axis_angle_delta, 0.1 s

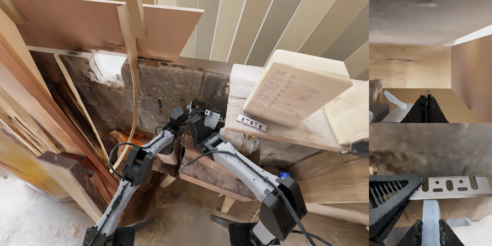R 461 -148 169, 76 -37 -53, -42 -91 4, 15. L 531 -156 134, 18 -98 5, 2 5 100, 4. Camera 110 -3 785, 50 -2 -87, -2 -100 1

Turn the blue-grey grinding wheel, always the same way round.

right position: -0.3 0.1 0.2; rotation: -0.89 0.31 -0.33 0.5; gripper: 1.2
left position: -0.3 -0.1 0.2; rotation: 0.00 -0.34 -0.94 1.3; gripper: 0.0
